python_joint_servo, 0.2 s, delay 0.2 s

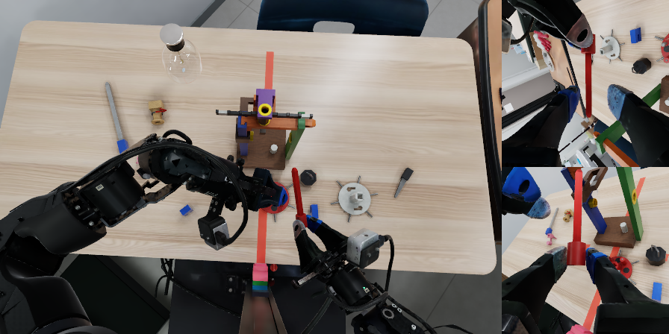R joints -37 54 -36 120 50 -7 24, 176 -69 201, 78 56 -27, 39 -78 -48, 17. L joints -45 -45 61 108 68 -22 -56, 210 -20 238, -12 -78 -61, 24 57 -78, 28. Camera 143 19 762, 22 1 -98, 6 -100 0
right.servo_j([-0.647, 0.938, -0.626, 2.101, 0.865, -0.120, 0.418])
right.gripper.move(0.017)
left.servo_j([-0.788, -0.785, 1.064, 1.878, 1.188, -0.377, -0.983])
left.gripper.move(0.028)

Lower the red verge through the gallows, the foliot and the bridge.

right.servo_j([-0.647, 0.938, -0.626, 2.101, 0.865, -0.116, 0.419])
right.gripper.move(0.000)
left.servo_j([-0.784, -0.732, 1.092, 1.863, 1.211, -0.393, -0.946])
